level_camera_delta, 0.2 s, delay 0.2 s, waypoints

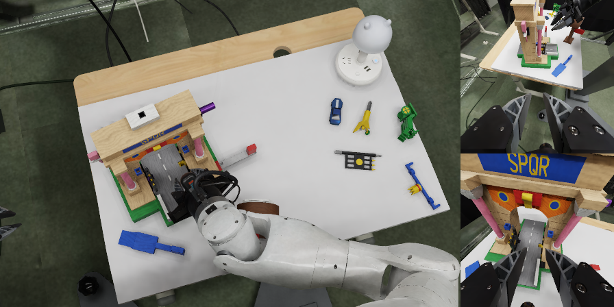R -92 1070 302, -41 65 64, 80 -7 59, 33. L -432 1008 199, 54 78 30, 48 0 -87, 21. Camera 1230, 0 95 32, 100 0 0

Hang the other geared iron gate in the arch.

R541496514496493491503 L500500500500500500501
